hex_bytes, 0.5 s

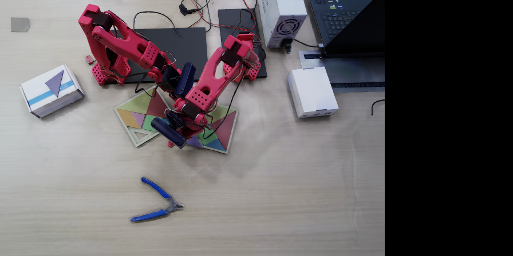R 4 602 299, 52 84 -17, 0 20 98, 53. L -1 600 198, 3 100 3, 88 -4 48, 67. Camera 622, 1 94 34, 100 -1 0

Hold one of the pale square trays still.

80080080080080080088771A6B87AF8377ED8193CA
